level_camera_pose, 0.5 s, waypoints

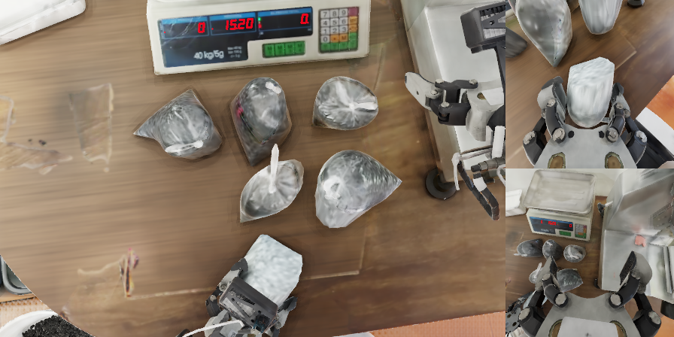R 233 597 254, -21 58 79, 97 0 26, 119. L 17 853 13, 47 46 76, 83 8 -55, 80. Camera 875, 0 98 22, 100 0 0
R558649313479558579597500526119 L504713253547546576583508445080

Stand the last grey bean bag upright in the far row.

L504705253546546576583508445039
